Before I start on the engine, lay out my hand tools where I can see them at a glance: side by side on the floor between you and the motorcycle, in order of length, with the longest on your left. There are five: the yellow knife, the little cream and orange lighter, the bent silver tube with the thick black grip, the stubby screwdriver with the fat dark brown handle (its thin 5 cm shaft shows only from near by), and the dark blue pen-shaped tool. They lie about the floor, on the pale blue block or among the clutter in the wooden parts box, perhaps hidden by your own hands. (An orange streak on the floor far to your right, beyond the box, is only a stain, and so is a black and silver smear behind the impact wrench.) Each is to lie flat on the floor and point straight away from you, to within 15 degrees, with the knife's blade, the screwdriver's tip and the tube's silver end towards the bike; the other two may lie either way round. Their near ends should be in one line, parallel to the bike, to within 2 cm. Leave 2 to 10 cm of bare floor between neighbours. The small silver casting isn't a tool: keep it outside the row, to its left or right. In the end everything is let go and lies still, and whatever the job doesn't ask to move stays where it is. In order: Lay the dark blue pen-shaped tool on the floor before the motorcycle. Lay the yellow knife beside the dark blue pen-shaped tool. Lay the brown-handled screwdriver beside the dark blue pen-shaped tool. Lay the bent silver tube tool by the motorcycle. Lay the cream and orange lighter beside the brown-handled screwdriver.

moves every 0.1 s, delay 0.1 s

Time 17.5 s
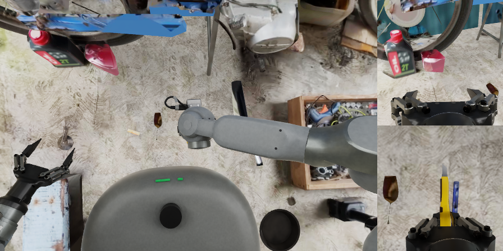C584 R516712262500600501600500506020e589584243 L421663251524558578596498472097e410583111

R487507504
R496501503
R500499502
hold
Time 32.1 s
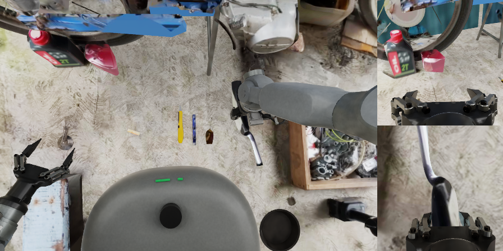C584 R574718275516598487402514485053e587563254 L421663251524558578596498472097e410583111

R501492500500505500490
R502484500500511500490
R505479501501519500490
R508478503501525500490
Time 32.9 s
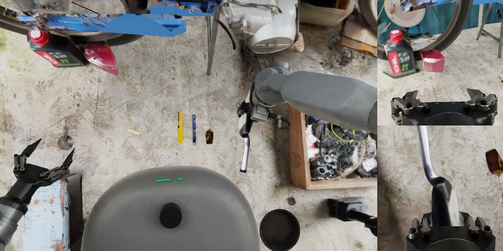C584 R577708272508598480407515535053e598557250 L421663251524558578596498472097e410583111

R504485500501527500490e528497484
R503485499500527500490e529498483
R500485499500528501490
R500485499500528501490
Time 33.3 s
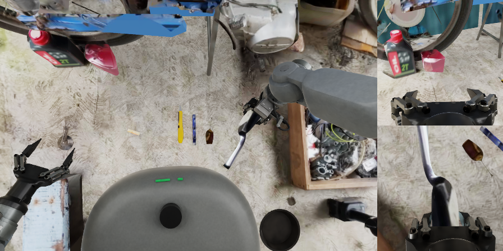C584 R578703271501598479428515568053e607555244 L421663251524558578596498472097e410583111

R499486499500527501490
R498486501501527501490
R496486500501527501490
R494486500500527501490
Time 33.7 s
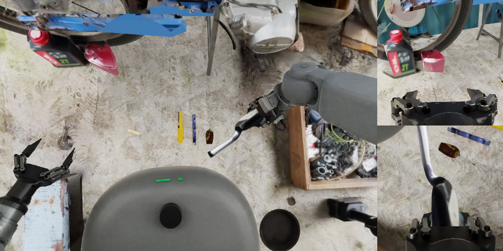C584 R578698270492598481460515591053e615554238 L421663251524558578596498472097e410583111

R492486501500527501490e521503479
R490487501501527501490e520506478
R487487500500528502490
R485487501500527501490
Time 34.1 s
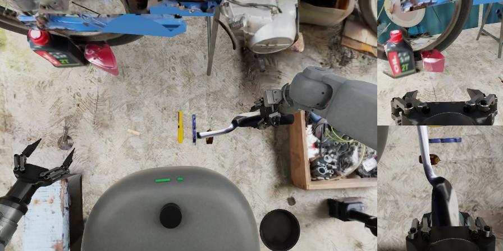C584 R574694269485598486504515599053e623555230 L421663251524558578596498472097e410583111

R483488502501527501490
R480489501501527501490
R478489501500526501490
R475489503501526502490
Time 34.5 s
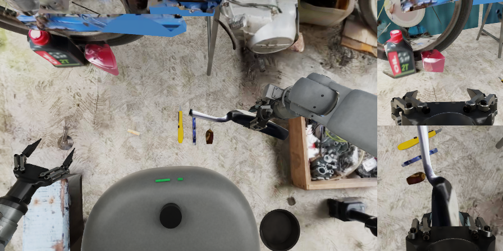C584 R569691269482598492538515591053e626556225 L421663251524558578596498472097e410583111

R470490505501526502490
R471492502500525501490e490484518
R466496501500523500490
R460497500500524500490
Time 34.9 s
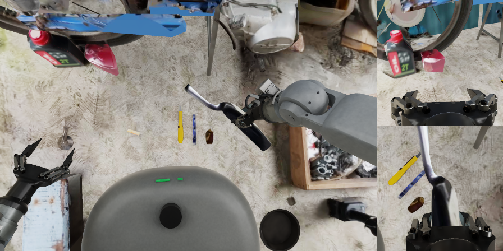C584 R558688272480598501571514569053e624555228 L421663251524558578596498472097e410583111

R449498503500525501490
R442498509501525502490e476517520
R434501511502525502490e465520527
R432506510501524501490
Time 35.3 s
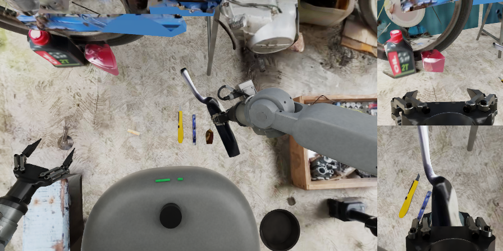C584 R540689274482598508592514537053e617563233 L421663251524558578596498472097e410583111

R428511508500521502490
R428513512501519502490
R431518514501516501490
R433523514501515501490e442544505
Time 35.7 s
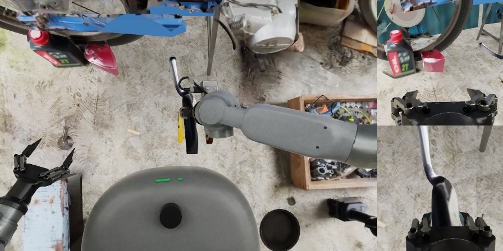C584 R515696278486598514599514507053e599576241 L421663251524558578596498472097e410583111

R440529514501512501490e443544497
R446534514501510502490
R466528514501506501490
R481521510
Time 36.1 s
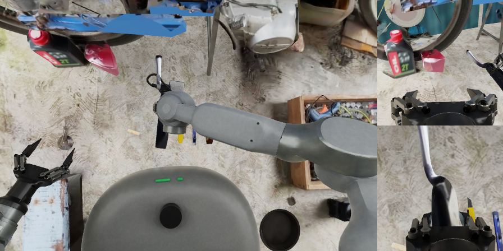C584 R495709282488598516599514491053e579591242 L421663251524558578596498472097e410583111

R493509508
R497502504
R497498503e501503497
R497497503e501503497
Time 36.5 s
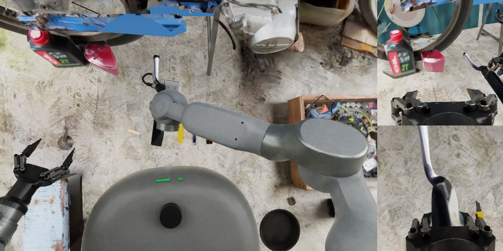C584 R493713284488598516599513490053e573594242 L421663251524558578596498472097e410583111

R497497502
R498497504
R498497503
R499497503
R499497503
R498497503
R498497503
R498497503
R498497504
R498501505
R498504506
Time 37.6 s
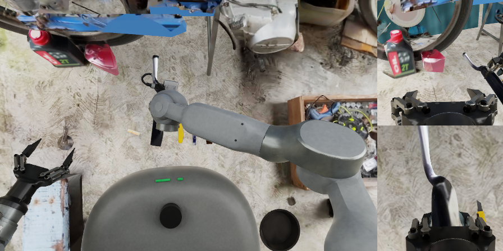C584 R492713284488598516599514490053e573595241 L421663251524558578596498472097e410583111

R497508506
R496510506
R497508504
R497505502
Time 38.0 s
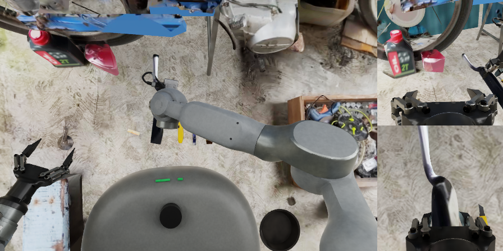C584 R492717286488598516599514490053e570596241 L421663251524558578596498472097e410583111

R497501501e499505496
R497500501e500504496
R497499501
R499498502
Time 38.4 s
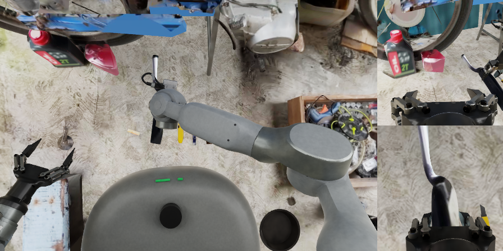C584 R492718286488598516599514490053e570597240 L421663251524558578596498472097e410583111

R498498501
R498498501
R499498502
R498499502
R498499502
R498498502
R498498501
R498498501
R498498501
R498498501
R498498501
R499499502
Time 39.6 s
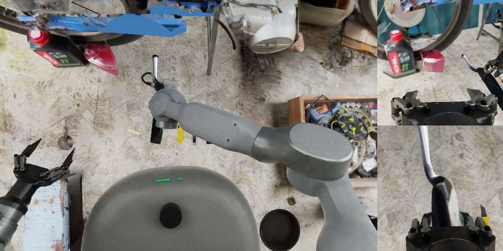C584 R491718286488598516599514490053e569597240 L421663251524558578596498472097e410583111

hold
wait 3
R500499501500500500517
R499499501500500500517
R499499500500500500515
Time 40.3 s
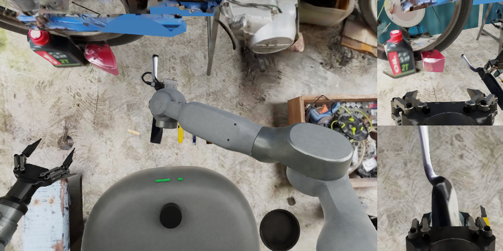C584 R491717287488598517598514490058e569597240 L421663251524558578596498472097e410583111

R500502497500500500506
R501502497
R502502497
R503503497
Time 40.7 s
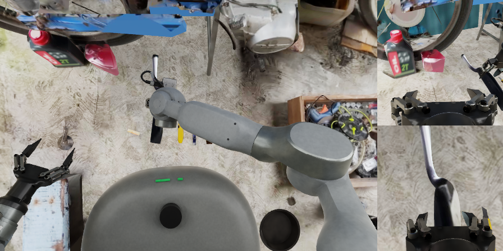C584 R490717287487598517598515490069e569597240 L421663251524558578596498472097e410583111

R503503498
R504490495500497499500
R505478491501493498500
R500470484503481497500
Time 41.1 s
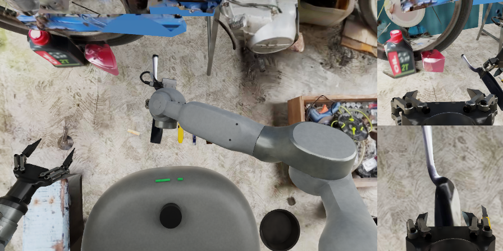C584 R490714286487598517599514493069e571595241 L421663251524558578596498472097e410583111

R496471477505471496500
R490481472505467496500e511489505
R488490470505466497500e504492504
R484497468504467498500
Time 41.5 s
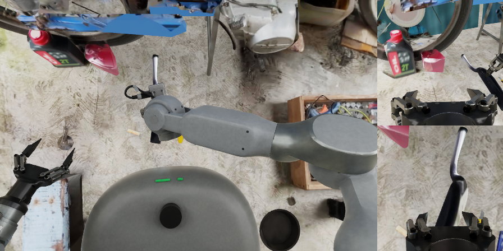C584 R487703279484597519594509533069e576589244 L421663251524558578596498472097e410583111

R484500470504466498500
R480504469504466499500
R478507468504466499500
R478511468503468499500
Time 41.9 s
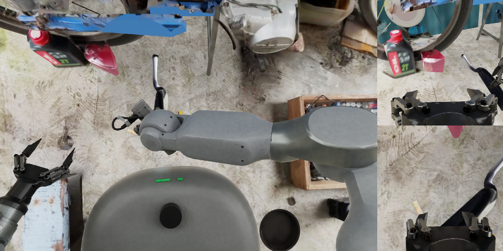C584 R477702268475596516563503578069e571584249 L421663251524558578596498472097e410583111

R478512469503469500500e469484513
R485512477502477499500e473486510
R492510485502485499500
R497507492501493499500
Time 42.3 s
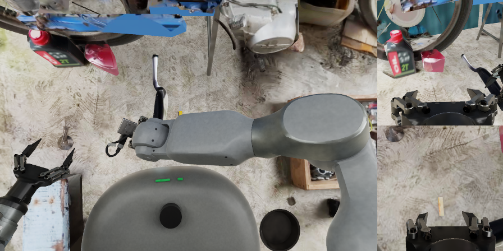C584 R469705259471595510535501594069e564579252 L421663251524558578596498472097e410583111

R501504497
R502503500
R503503499
R503503499
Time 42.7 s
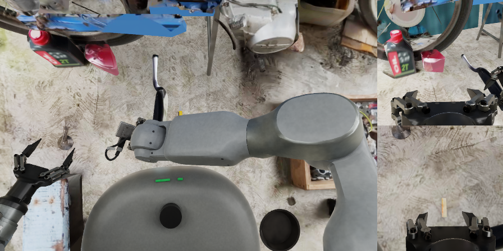C584 R468706258470595510532500595069e562579253 L421663251524558578596498472097e410583111

R503503498
R503503498
R503502498
R502502498
R503503499
R503503499
R503502499
R502502498
R501509499499500500463
R499515500499500500463
R497525501500501499472
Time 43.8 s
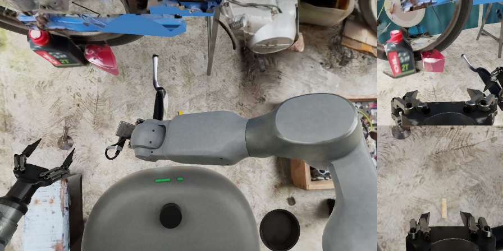C584 R468707259470595509532501595051e561580252 L421663251524558578596498472097e410583111

R494531500500501499490
R494530499
R496525501
R498517501
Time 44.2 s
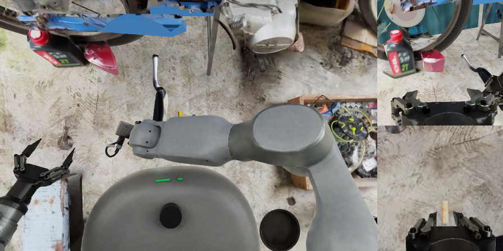C584 R465717260470595509532501595032e555586249 L421663251524558578596498472097e410583111

R499512500
R500507499
R501504499
R501502498
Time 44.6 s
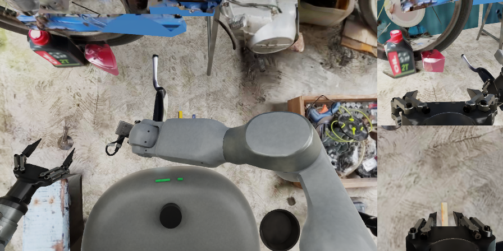C584 R464721260471595510533500595032e553589247 L421663251524558578596498472097e410583111

R502502497
R502502497
R502503497
R502503497
R502503497
R502502498
R502502498
R502502498
R502502498
R502502498
R501501499
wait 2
R501501500500500500468
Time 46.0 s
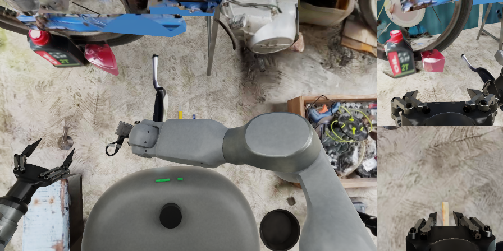C584 R464721260471595509533501595032e553589247 L421663251524558578596498472097e410583111

R501501500500500500468
R501500500500500500479
R500500500500500500492
R500500500500500500492
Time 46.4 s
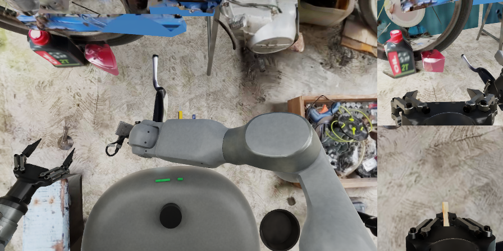C584 R464721260471595509532501595009e554589247 L421663251524558578596498472097e410583111

R500500500500500500492
R506488499500499500492
R511476498500497500492
R525462498500488500492
R537454497500480500492
R551460499500472500492
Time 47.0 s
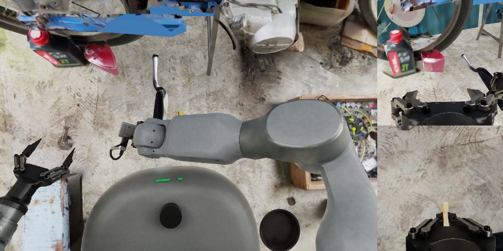C584 R470710258470595506520501598009e561580252 L421663251524558578596498472097e410583111

R556470496500468500492
R561481498500467498492
R560487498500467498492e525465505
R560494501500467499492e525477500
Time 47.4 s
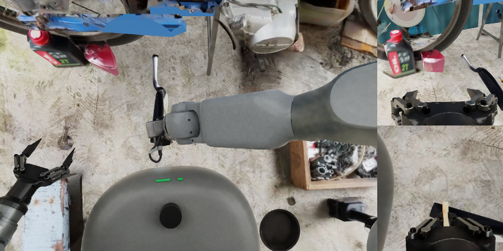C584 R491698257470595492473500596009e571558259 L421663251524558578596498472097e410583111

R559498502499469499492
R560502505500468499492
R560505505501467499492e515492498
R563511505501468498492e518501496
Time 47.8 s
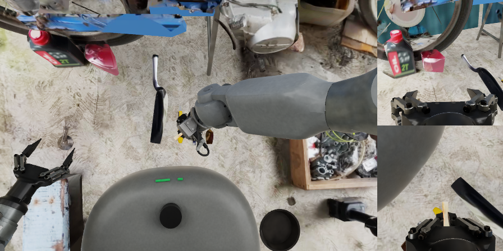C584 R514697256477595478430500572009e577550259 L421663251524558578596498472097e410583111

R560513505500470499492
R561518504500469499492
R563522504500468499492
R559528502500471499492e509521494
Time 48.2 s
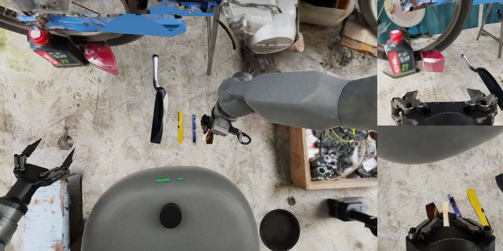C584 R538703257490595471405500531009e581551258 L421663251524558578596498472097e410583111

R553532500500474499492e510528492
R532528498499485500492
R517521499500493500492
R505511500
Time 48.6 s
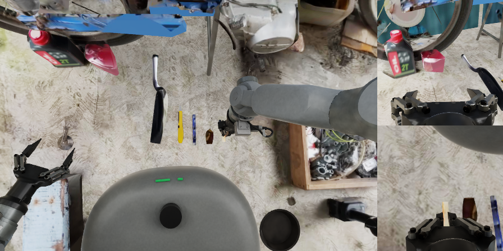C584 R555714256500595470400500500009e583559256 L421663251524558578596498472097e410583111

R502503499
hold
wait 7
R500503500
R500506498
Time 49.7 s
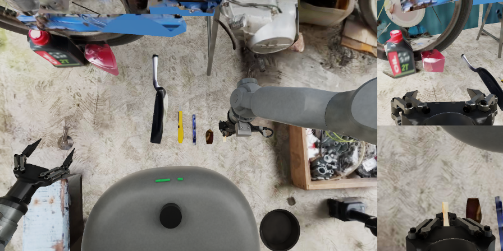C584 R556716256501595470400500499009e582561256 L421663251524558578596498472097e410583111

R500510496
R500512494
R500510496
R500506498
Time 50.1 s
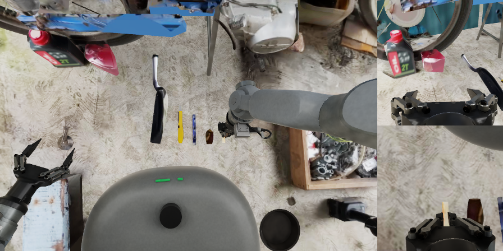C584 R556720255501595470400500499009e582564255 L421663251524558578596498472097e410583111

R500503500
Re503504498
hold
R501500498
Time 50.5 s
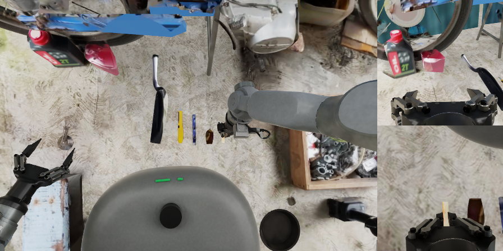C584 R556721255501595470400500498009e581565255 L421663251524558578596498472097e410583111

R502500498
R501500498
R501500498
R501500498
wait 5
